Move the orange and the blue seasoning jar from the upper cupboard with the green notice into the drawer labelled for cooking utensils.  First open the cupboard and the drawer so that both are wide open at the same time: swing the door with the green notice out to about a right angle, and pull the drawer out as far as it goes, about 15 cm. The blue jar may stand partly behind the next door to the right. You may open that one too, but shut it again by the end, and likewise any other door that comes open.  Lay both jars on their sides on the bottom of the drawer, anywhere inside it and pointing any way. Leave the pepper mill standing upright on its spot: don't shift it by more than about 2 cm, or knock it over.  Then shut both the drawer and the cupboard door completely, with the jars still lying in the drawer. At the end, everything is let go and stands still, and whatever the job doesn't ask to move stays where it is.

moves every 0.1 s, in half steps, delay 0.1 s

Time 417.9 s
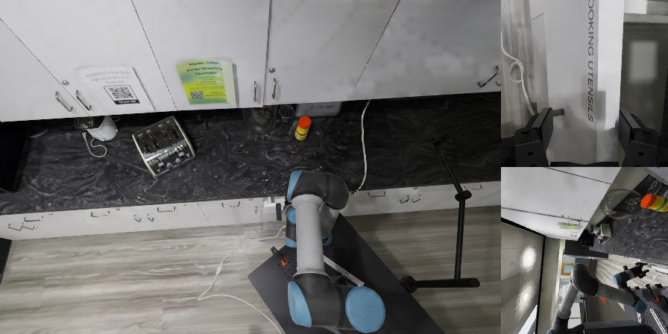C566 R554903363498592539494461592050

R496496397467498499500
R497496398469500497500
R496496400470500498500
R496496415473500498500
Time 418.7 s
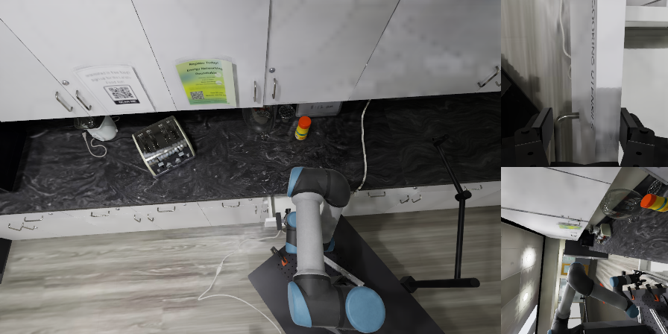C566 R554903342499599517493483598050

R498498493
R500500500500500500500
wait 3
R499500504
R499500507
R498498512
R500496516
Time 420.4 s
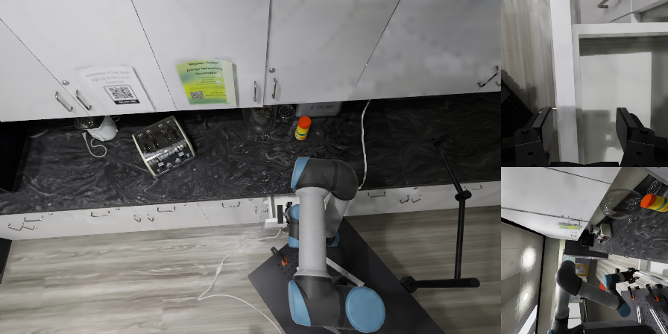C566 R551884349492598519499481598050

R463280602517526545493
R463276602517528548490
R463274600518528550493
R463274600518528550495
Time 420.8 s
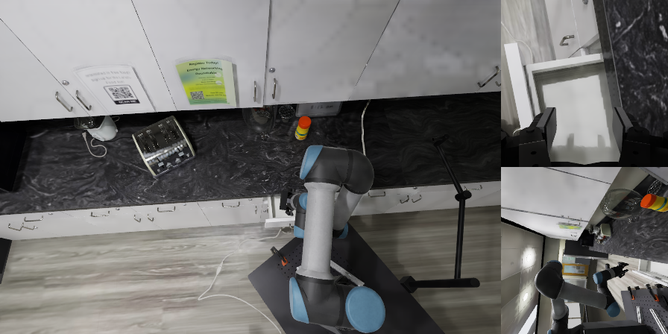C566 R547858361477593527513475596045

R463272597520528551495
R463272597519530552500
R463270594519530552500
R464268592519530555500
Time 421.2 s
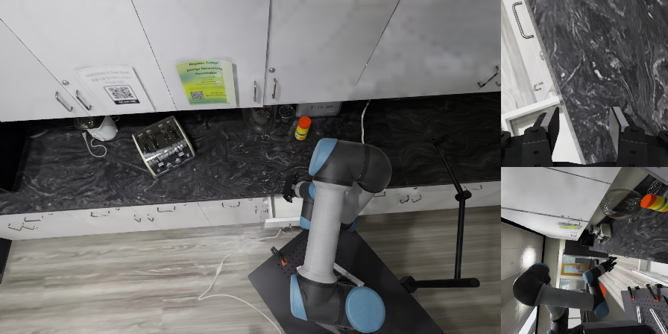C566 R542832373462584538530473591040

R464268590519530555500
R465266588520532556500
R465266585522532558494
R465264585522532558494
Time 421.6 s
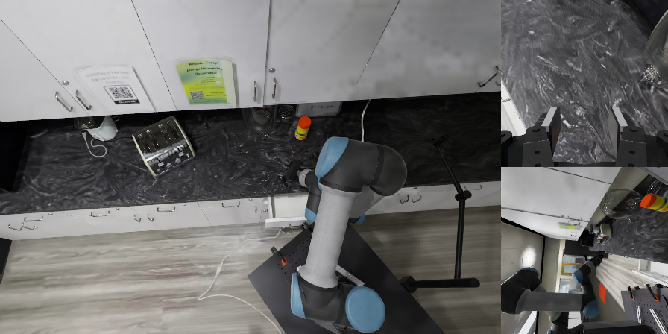C566 R538805383450571550548475584039

R464264582522532561492
R464262582522532561490
R466262581522532561494
R464260580522532561500
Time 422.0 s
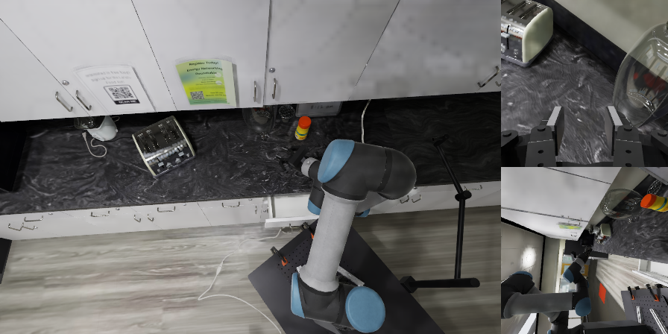C566 R534778394443552563565482574033

R465272575522530558500
R466284571520530554500
R472320558518524544500
R477354546514520536500
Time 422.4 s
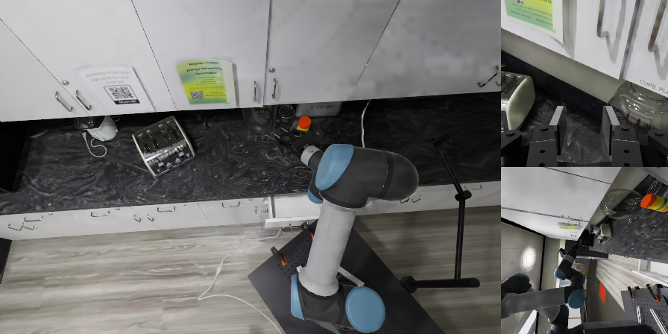C566 R530751403442533575577493563030

R484398531511512525500
R489434519508508515500
R494460510506504508500
R495476506
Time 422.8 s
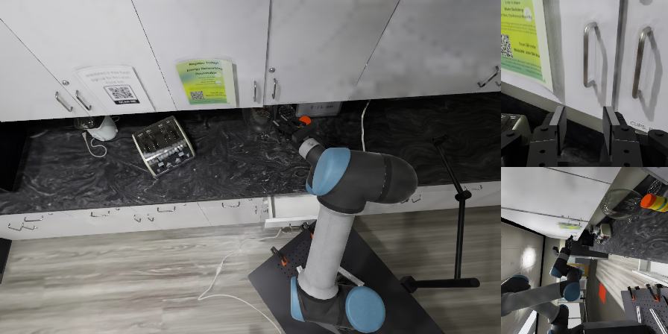C566 R528738407444523580582500558030

R496484502
R496488502
R496490502
R499494502
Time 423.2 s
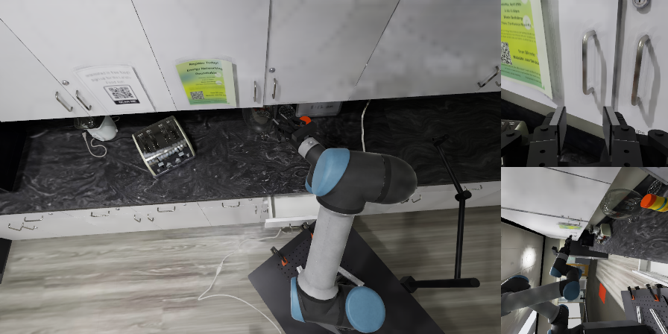C566 R528736408444521580582500557030

hold
hold
hold
hold
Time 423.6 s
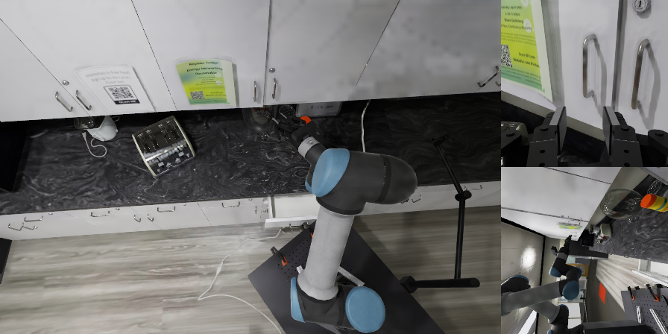C566 R528736408444520580582500557030

hold
R486504517
R473506535
R453512562
R435518584
R423522600497500500500
R416524609
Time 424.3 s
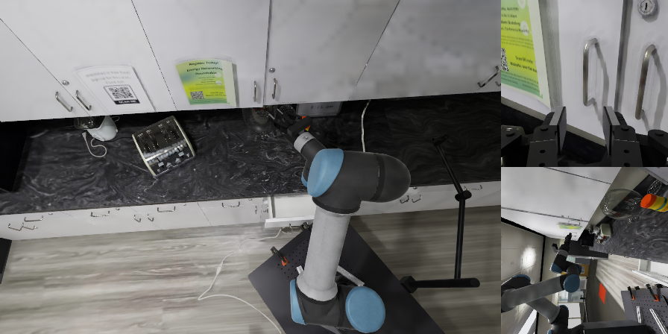C566 R523736414444520581582499557030

R411526611
R411526611
R420528600
R430528590
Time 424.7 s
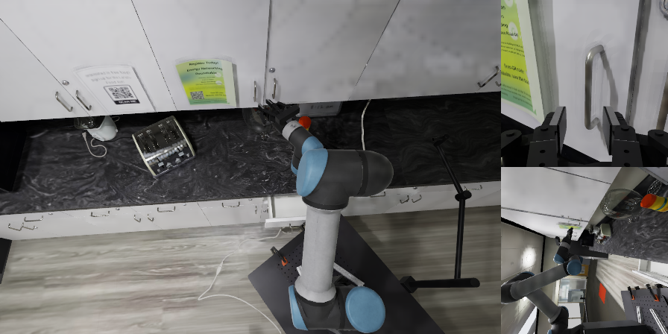C566 R513737427444520580582499557030

R442526574
R454526561
R471522544497500500483
R485520530497500500483
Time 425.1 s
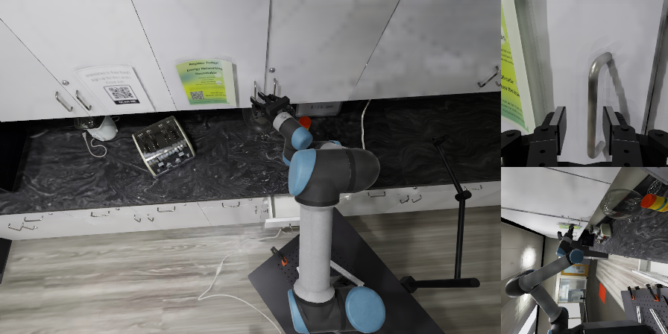C566 R506739437444520580582499557030

R495518519497500500483
R501516511
R500514494497500500490
R501514477
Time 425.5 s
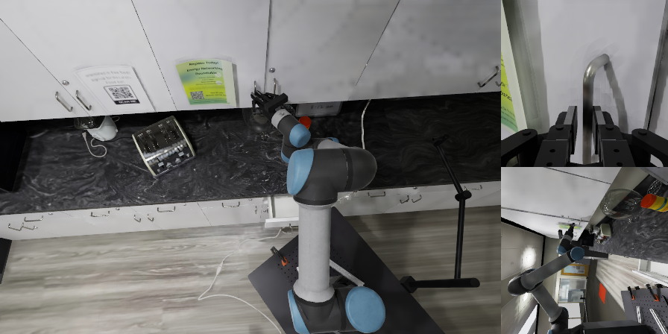C566 R505739440444520581582499557013

R499514452497502500500
R496510431
R490506410497504500500
R483504396
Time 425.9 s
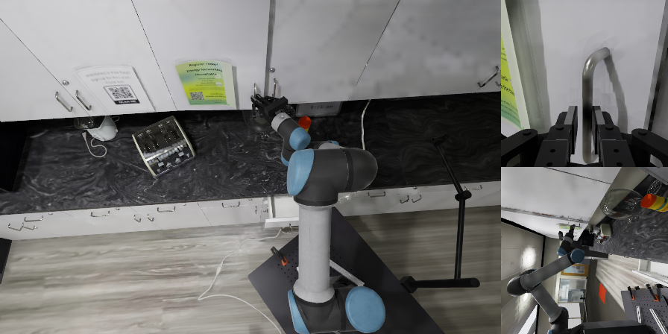C566 R505741436445521581582500557013

R474502379497506500500
R464502365497508500500
R450502351498516499500
R440500339498522499500
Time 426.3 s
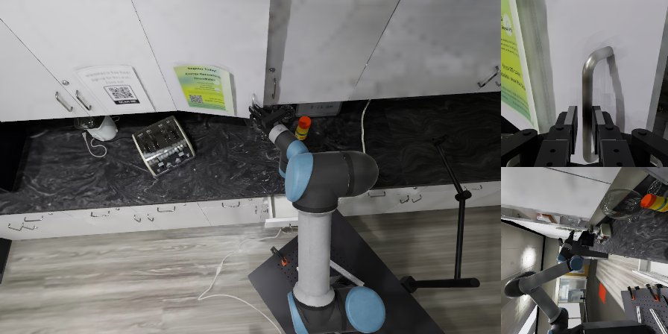C566 R502741422447522582584500555013

R425500335498530499500
R416500333498536499500
R405498336500540500500
R397498340500542500500
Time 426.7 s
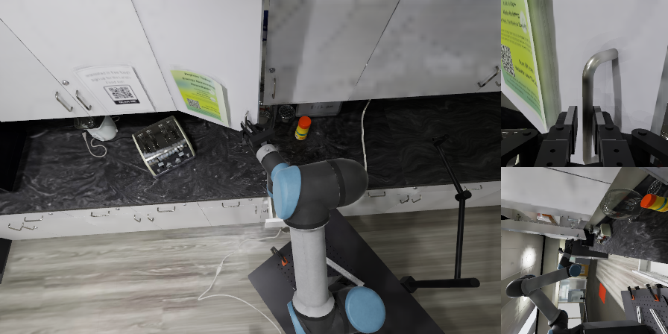C566 R494741403456523587589500545013

R388498348497544500500
R378498353496546499500
R371500362493548499500
R361500370491550498500
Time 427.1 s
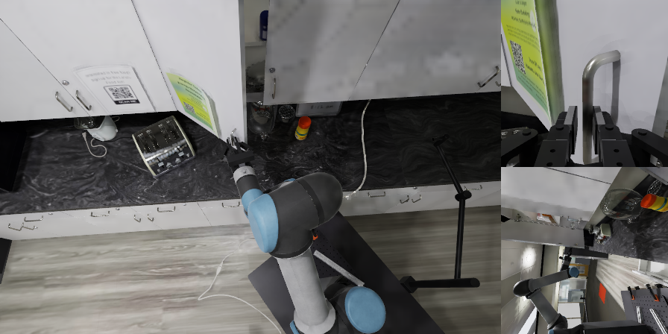C566 R480741386473524593596500528013

R352498381490550499500
R346500388488552498500
R338502400488552498500
R332502411488554498500
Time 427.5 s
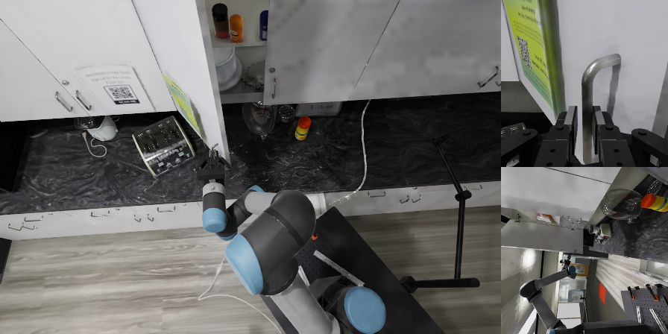C566 R463740372493528596600501507013

R326504424488554498500
R323504434490552499500
R330504448490550499500
R336502459493546499500
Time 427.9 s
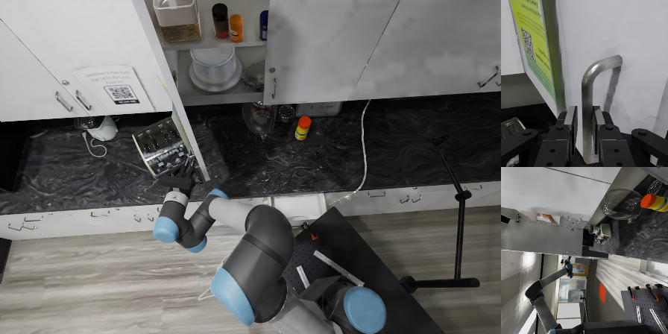C566 R442741363514534593599501485013

R357504471496540499500
R373504479497534497500
R399506486498526499500
R421506491500520497500
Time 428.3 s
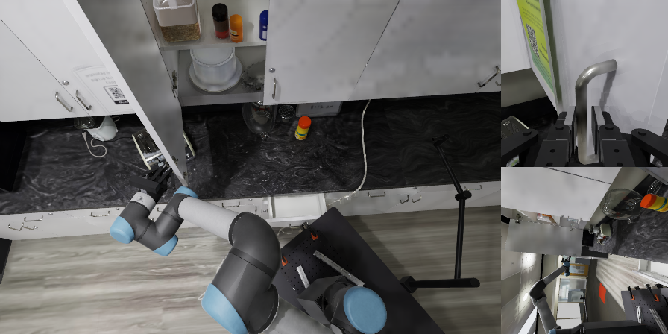C566 R424740359530536588595500468013

R450508494500512497500
R469510497500508497500
R484512497
R491512498
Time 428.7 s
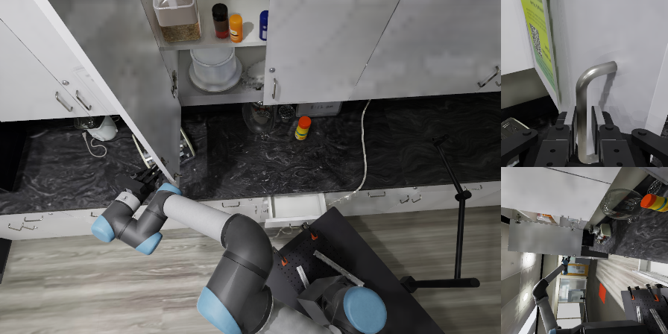C566 R417740358536536586592500462013

R496512499
R498512499
R498510499
R500508500
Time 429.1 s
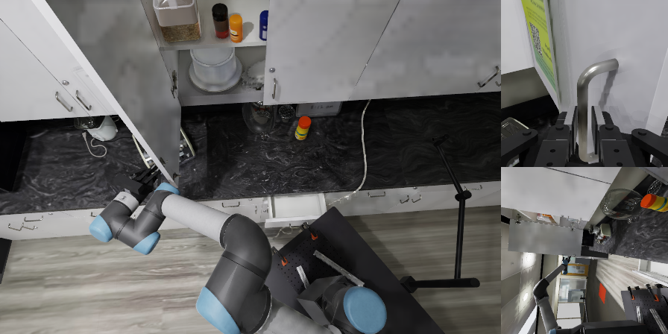C566 R416740358536536586592500461013

R500506500
hold
hold
hold
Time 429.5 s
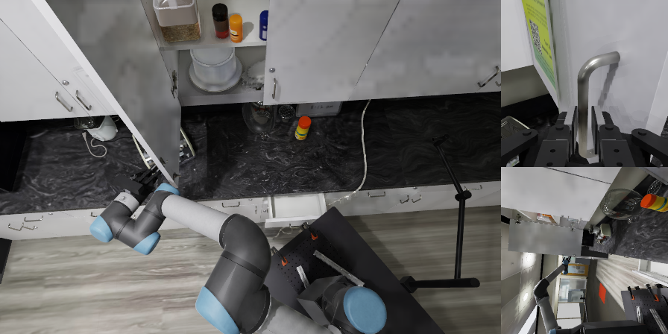C566 R416741358537536586592499461013

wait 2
R496492486
R489486473
R483478455
R478468439
R491458430502494501500
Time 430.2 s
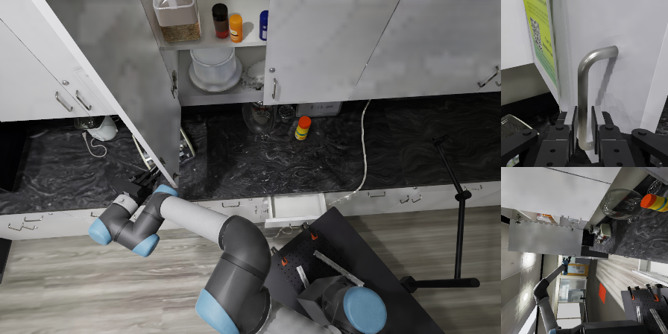C566 R415741356537536586592499461013

R506448424503490503500
R550436419504478501500
R589426416507466501500
R631410425511458499510
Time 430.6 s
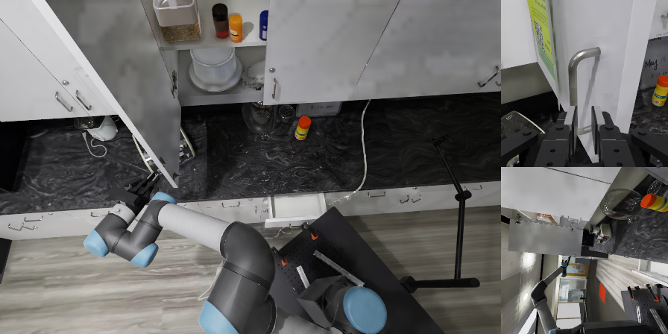C566 R416737347533536587594499465013

R664398437515452497510
R684384475523456498518
R698372507527458499518
R707364549533464499522
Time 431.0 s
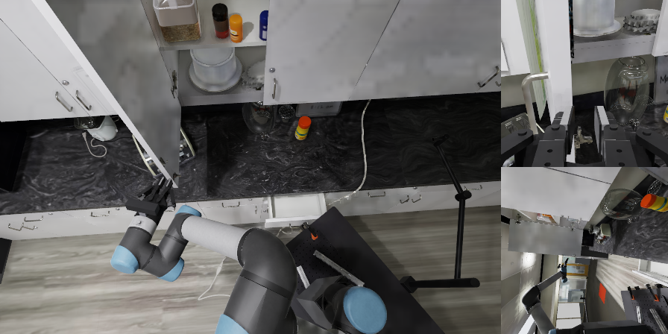C566 R431727340518531593598500482020

R713356580535468498517
R705354610538472498521
R696356631541474498517
R674364650540478499519
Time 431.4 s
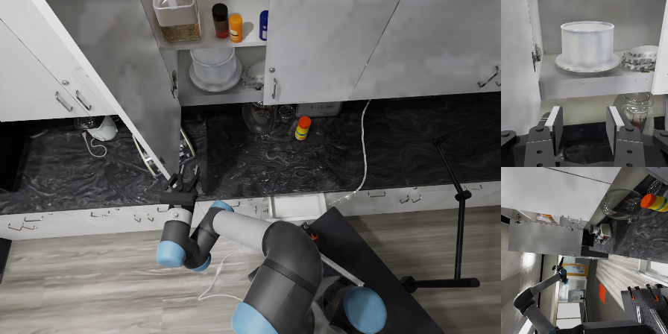C566 R454713348504520598600501495037

R657370664538482498515
R637380681537484500517
R623388693534488500513
R608394704533490501515
